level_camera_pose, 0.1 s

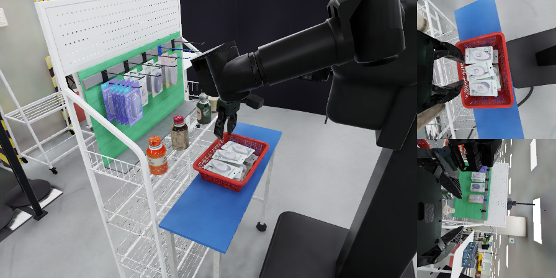R 205 340 1123, -96 -7 28, 29 -9 95, 89. L 64 590 938, -8 100 0, -61 -5 -79, 54. Camera 618, 0 54 84, 100 0 0
R551585531404493528529491595089 L516647484492600500439495421054

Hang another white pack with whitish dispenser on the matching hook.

L519655482499600496439496421055
